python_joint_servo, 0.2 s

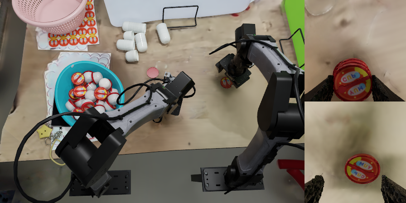R joints -5 113 79 -52 -1 49, 376 -258 34, 6 1 -100, -81 -58 -6, 72. L joints -46 102 62 -35 -9 -28, 273 -14 38, 29 -8 -95, -29 -96 0, 48. Camera 14 44 815, 33 0 -94, -3 -100 -1
right.servo_j([-0.088, 1.976, 1.384, -0.908, -0.023, 0.857])
right.gripper.move(0.072)
left.servo_j([-0.796, 1.777, 1.084, -0.607, -0.155, -0.493])
left.gripper.move(0.048)

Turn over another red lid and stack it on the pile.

right.servo_j([-0.096, 2.023, 1.394, -0.928, -0.011, 0.866])
left.gripper.move(0.037)
